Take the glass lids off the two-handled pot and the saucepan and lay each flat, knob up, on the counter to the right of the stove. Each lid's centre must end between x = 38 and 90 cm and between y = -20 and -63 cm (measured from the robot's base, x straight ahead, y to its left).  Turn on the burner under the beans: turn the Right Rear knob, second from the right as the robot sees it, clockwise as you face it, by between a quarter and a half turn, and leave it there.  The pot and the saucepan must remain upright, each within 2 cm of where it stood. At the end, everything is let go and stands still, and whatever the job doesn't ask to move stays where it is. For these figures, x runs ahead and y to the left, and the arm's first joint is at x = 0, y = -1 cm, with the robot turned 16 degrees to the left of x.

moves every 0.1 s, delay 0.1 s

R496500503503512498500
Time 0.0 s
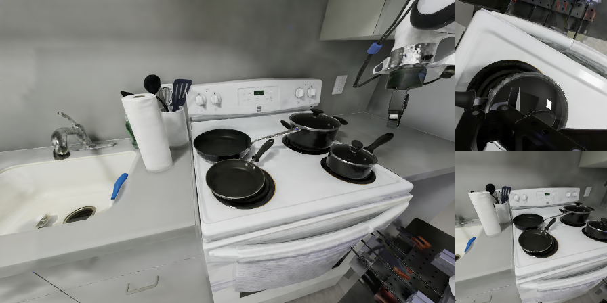C532 R626555363497594467424476439089e658462273

R491501507505524495500
R487501509508535493500
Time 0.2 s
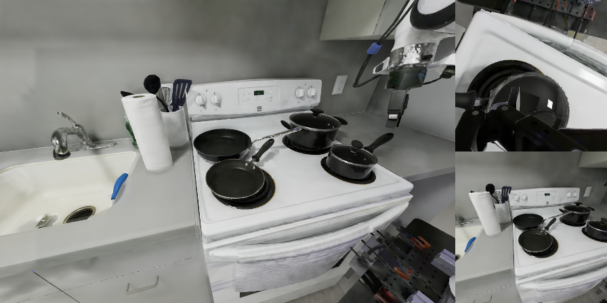C532 R625555364496595468419478445089e658462273

R484501509509540493500
R484501508510542493500
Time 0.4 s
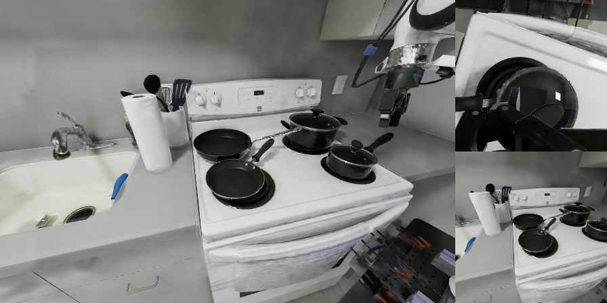C532 R623556366495596472410484460089e658462272

R485500508510543493500
R486500507511543493500
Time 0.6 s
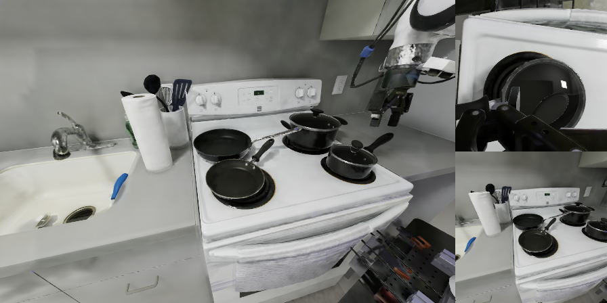C532 R621556368494597478403489479089e657462270

R486500507511543493500
R486500507511543493500
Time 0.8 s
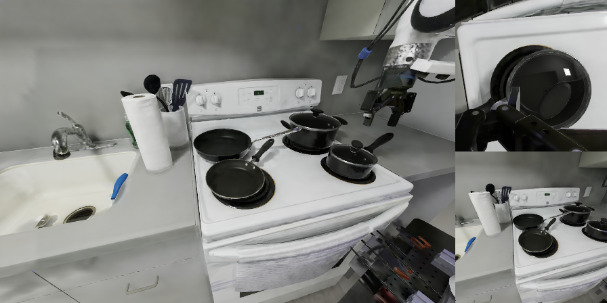C532 R619556369494599484400494499089e657462267

R486500507510543493500
R487501508510543493500
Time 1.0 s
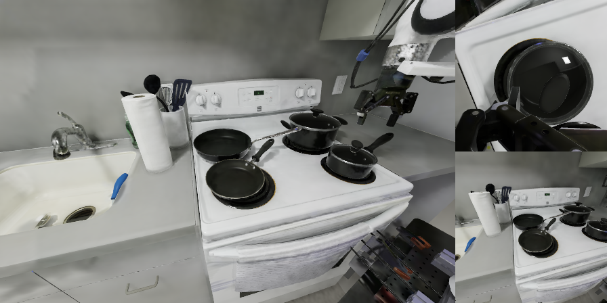C532 R617556370495599489401496515089e656463266

R489501508510543492500
R494501506508531494500
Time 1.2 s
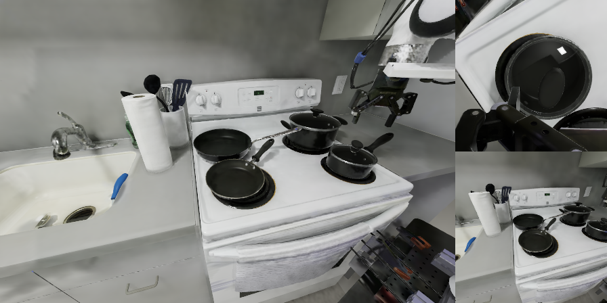C532 R613556372497600495408499540089e654463264

R500500503506519496500
R504500502504509498500
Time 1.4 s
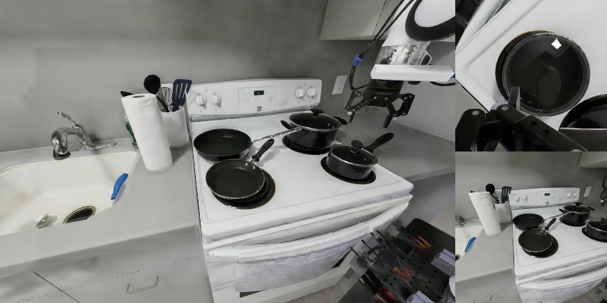C532 R611557372498600497414500551089e653463264

R506499501503505498500
R506499501503503498500
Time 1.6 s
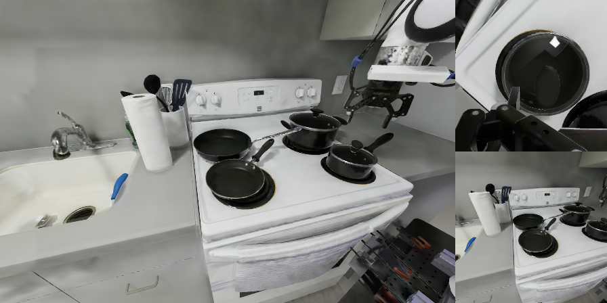C532 R612557373498600498415500553089e653463263

R505499500503503498500
R504499500
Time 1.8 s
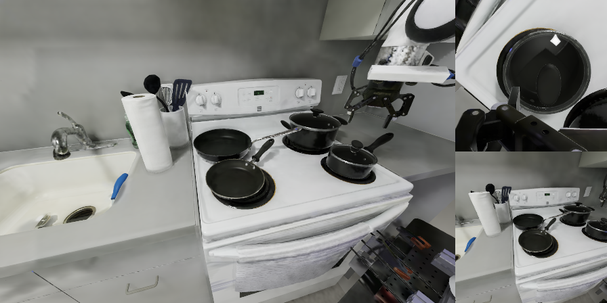C532 R612557373499600499416500554089e653463263

R502499499
hold
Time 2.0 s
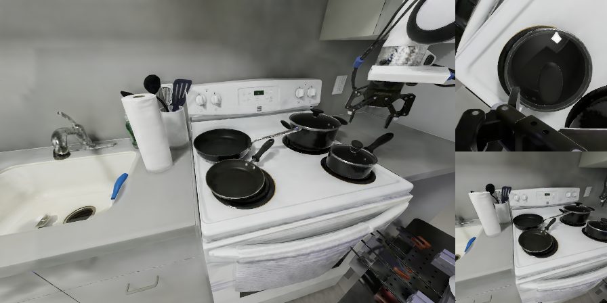C532 R613556373500600500416500555089e653463262

hold
hold
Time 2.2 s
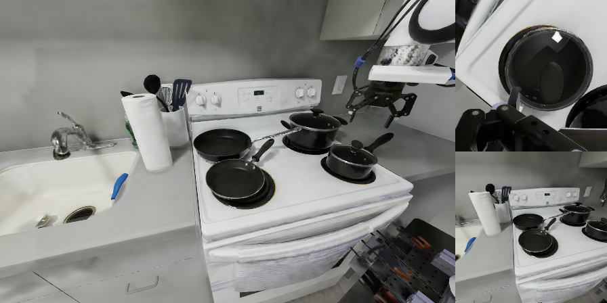C532 R613556372500600501416500555089e653463261

hold
hold
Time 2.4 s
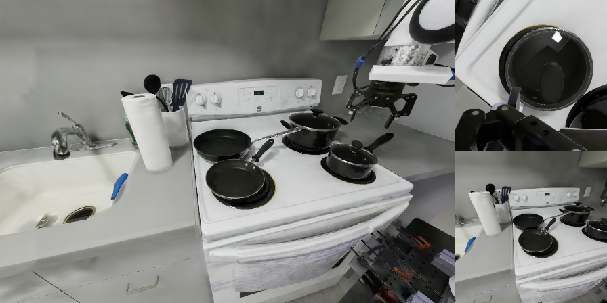C532 R613556372500600501416500555089e653463261

R503511505499499500483
R507521509499498500483
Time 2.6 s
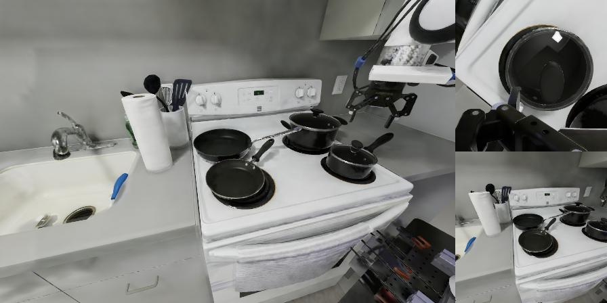C532 R613556373500600501417500555086e653463261

R509535511499498500485
R509544512499497500495
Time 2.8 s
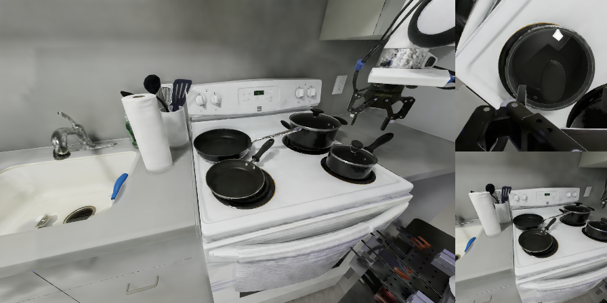C532 R614559373500600501417500555074e653463262

R507546510498496501500
R505544507498496501500
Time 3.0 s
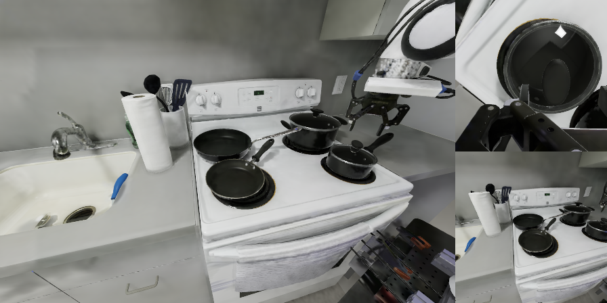C532 R615565375501600502417500555072e652463265

R503536505498496501500
R502528504499497501500
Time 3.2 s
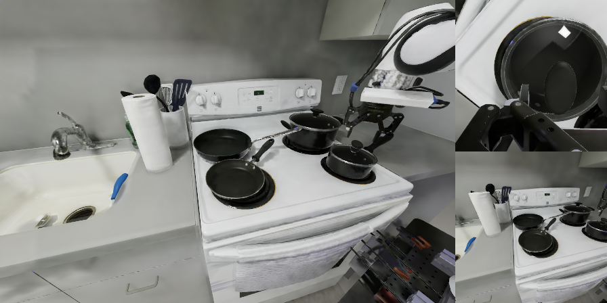C532 R616573375501600501416500555072e651462269

R501517503499497501479
R501509503499497501479
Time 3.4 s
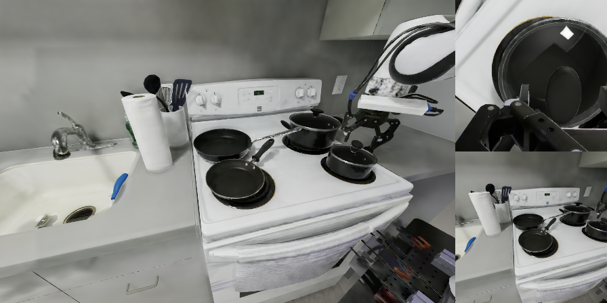C532 R616576376501600501416500555070e650462270

R501504503499497501482
R501502503499498501491
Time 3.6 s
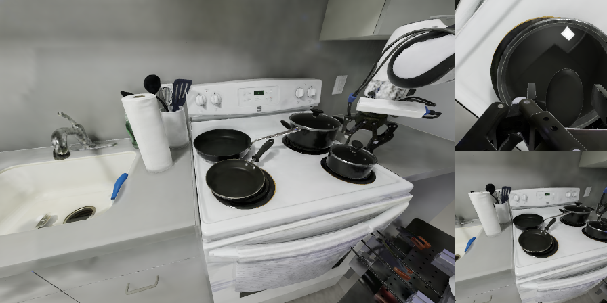C532 R616577376500600501416500554055e650462271

R502501502
R502501502
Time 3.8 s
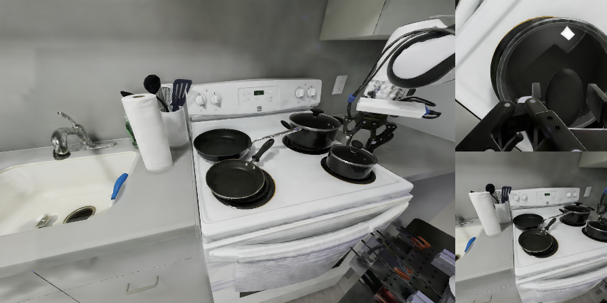C532 R616577376500600501416500554051e650462271

R501501502
R500501502
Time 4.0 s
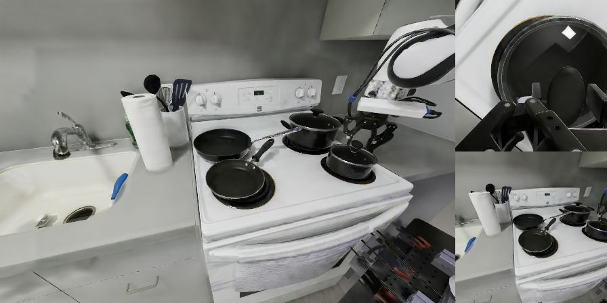C532 R617577376500600501416500554051e650462271

R498501501
R497500501
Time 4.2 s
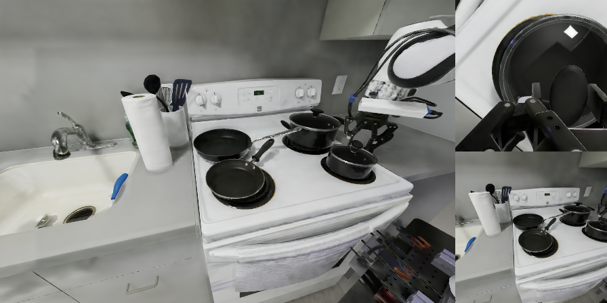C532 R617577376500600500415500553051e650462272

R496499501
R496498501500500500460
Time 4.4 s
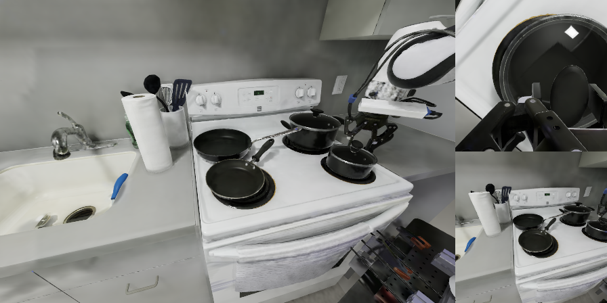C532 R617577376500600500415500553051e650462272

R497498501500500500460
R498499501500500500460
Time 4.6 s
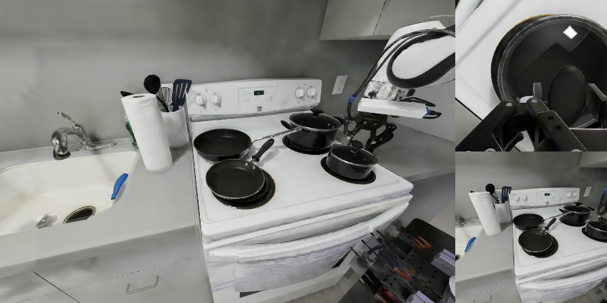C532 R616577376500600500415500552038e650462272

R499500500500500500461
R500500500500500500464
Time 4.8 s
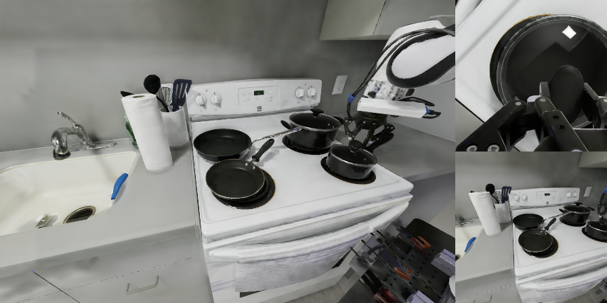C532 R616577376500600500415500552035e650462272

R500500499500500500464
R500500499500500500464
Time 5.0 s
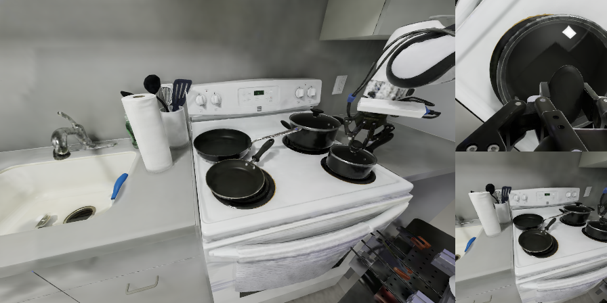C532 R616577376500600500415500552035e650462272

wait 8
R500490499
R500480499
R501462500
R504445500
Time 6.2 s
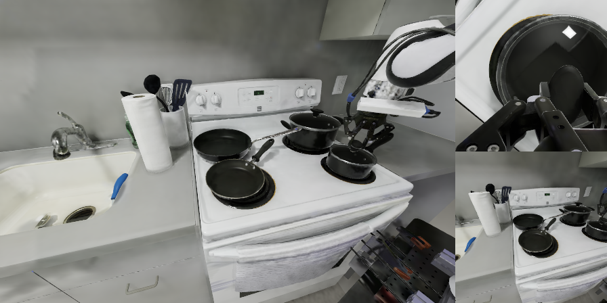C532 R616576376500600500415500552035e650462272

R521434504500498500490
R537431507500495500490
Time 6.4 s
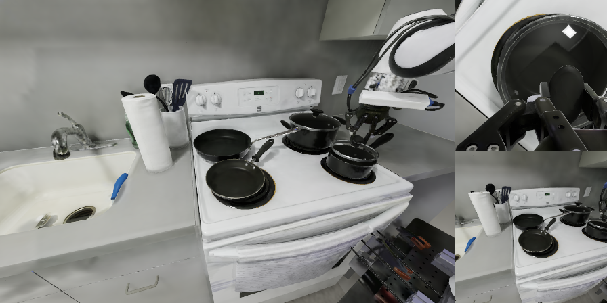C532 R616570377500600500415500552035e651462270

R559448512500492500490
R576466516500490499490
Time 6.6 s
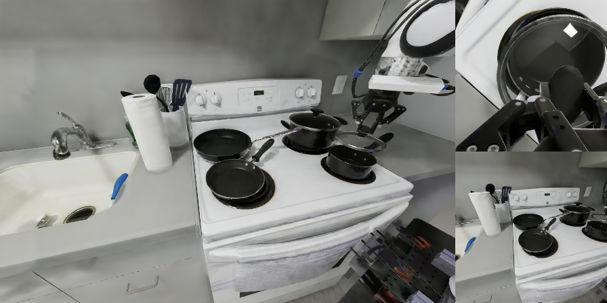C532 R622559379499600500413498549035e653462266

R585483518500489498490
R588492519499488498490
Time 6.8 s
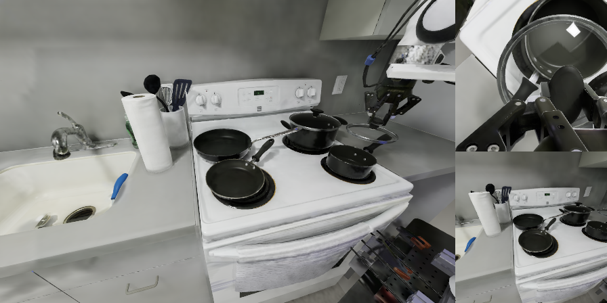C532 R634556382498600501411498545035e655463265

R586495519499487498490
R585495521499487498490
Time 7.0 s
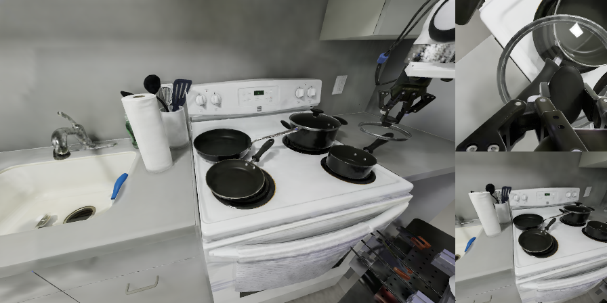C532 R647556384498600501408497540035e656463266

R584494523499487497490
R585494525499487497490
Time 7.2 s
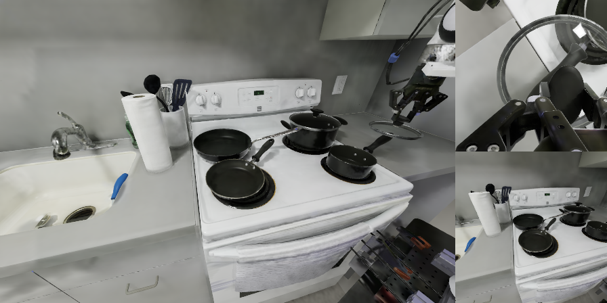C532 R656556386497600501407497536035e657462268

R585494527499487497490
R586494527499487497490
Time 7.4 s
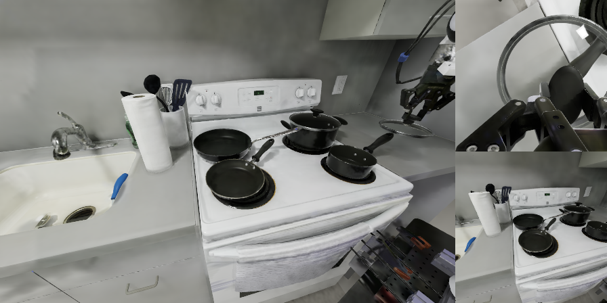C532 R671556390497600501404497529035e657462272

R585503527499487497490
R582512527499487497490
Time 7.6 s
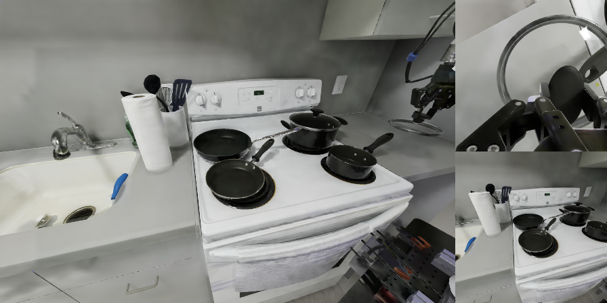C532 R684556392498600501403498523035e658462278

R565533524499489498490
R549550522500491499490
